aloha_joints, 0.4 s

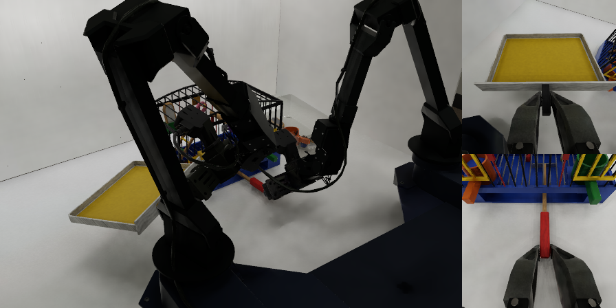R joints 68 29 51 75 -43 -14, 241 -48 26, 73 5 -68, 6 -100 -1, 15. L joints -74 -18 67 49 69 -137, 169 222 169, 62 39 -68, 54 -84 0, 12. Camera -485 553 668, 72 -48 -50, -56 -83 0
[-1.297, -0.317, 1.163, 0.851, 1.201, -2.397, 0.17, 1.180, 0.503, 0.888, 1.311, -0.754, -0.246, 0.22]

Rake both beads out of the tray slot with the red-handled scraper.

[-1.297, -0.317, 1.163, 0.851, 1.201, -2.397, 0.00, 1.135, 0.508, 0.872, 1.282, -0.746, -0.260, 0.00]
